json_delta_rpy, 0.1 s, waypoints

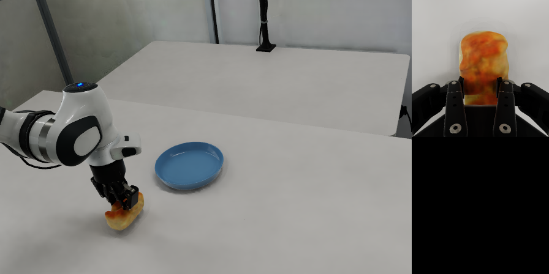R 483 29 39, 0 0 -100, -5 -100 0, 39. Camera -12 -619 736, 67 49 -55, 51 -85 -13

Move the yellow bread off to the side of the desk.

{"arm": {"position": {"x": 4.2, "y": -15.4, "z": 1.5}, "rotation": {"roll": 0.3, "pitch": 0.0, "yaw": 0.8}, "grip": 0.00}}
